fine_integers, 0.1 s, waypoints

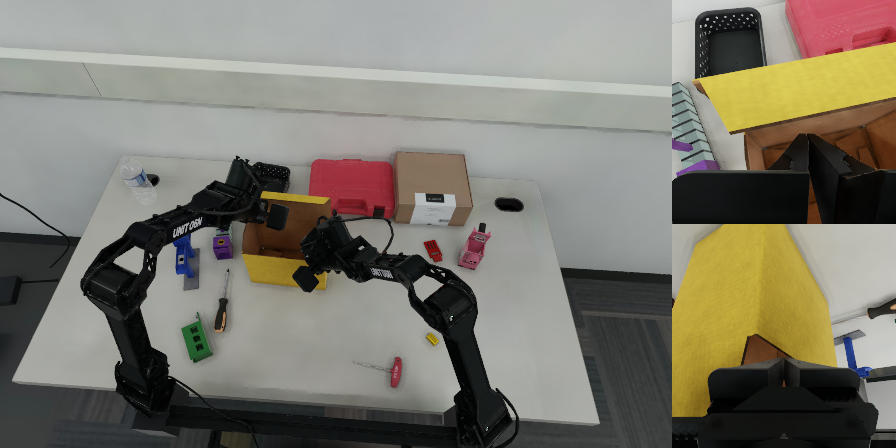R 373 60 187, 36 61 -70, -86 51 0, 0. L 449 190 273, 57 -15 -81, -23 -97 2, 0. Camera -138 -41 1136, 55 3 -84, 9 -100 2
37268,5982,18657,-11933,20927,5010,0,44920,19025,27253,28858,-3233,9363,0

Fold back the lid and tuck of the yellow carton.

37189,5918,18402,-12072,21010,5049,0,47529,18743,26329,28957,-3714,9168,0
